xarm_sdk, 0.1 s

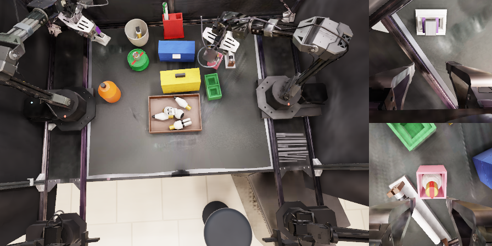R 202 -196 114, 2 -3 -100, 53 85 -1, 42. L 311 386 111, 1 -1 -100, -52 -85 0, 46. Camera -287 -21 1020, 19 -1 -98, -6 -100 0
right.set_servo_cartesian([202.2, -196.3, 114.4, -179.3, 1.8, 147.9])
right.set_gripper_position(525)
left.set_servo_cartesian([310.8, 385.7, 111.0, 179.8, -0.7, -31.5])
left.set_gripper_position(570)

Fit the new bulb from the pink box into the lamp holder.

right.set_servo_cartesian([201.3, -192.4, 103.2, -180.1, 1.4, 148.9])
right.set_gripper_position(517)
left.set_servo_cartesian([310.8, 385.5, 111.3, 179.8, -0.7, -31.6])
left.set_gripper_position(575)
